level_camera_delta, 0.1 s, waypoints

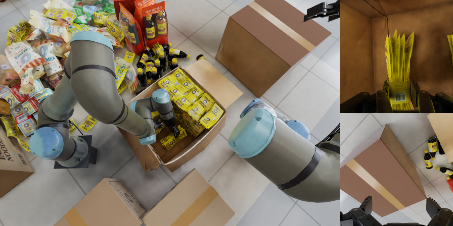R 527 501 558, -3 87 49, -100 -1 -5, 88. L 21 1048 274, 22 91 -35, -53 42 74, 38. Camera 1120, -1 93 36, 100 1 0

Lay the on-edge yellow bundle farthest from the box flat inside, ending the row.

L486496518509499506514
